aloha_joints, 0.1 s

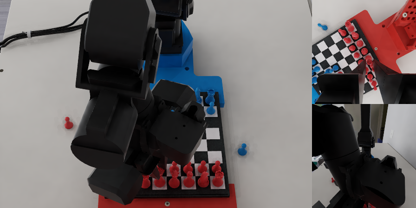R joints -14 92 46 -40 -15 -72, 264 -21 61, 14 24 -96, 85 -53 0, 14. Camera 582 -33 659, -58 2 -81, 3 100 0
[-0.247, 1.603, 0.807, -0.695, -0.267, -1.253, 0.17]

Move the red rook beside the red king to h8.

[-0.250, 1.584, 0.830, -0.739, -0.266, -1.264, 0.16]
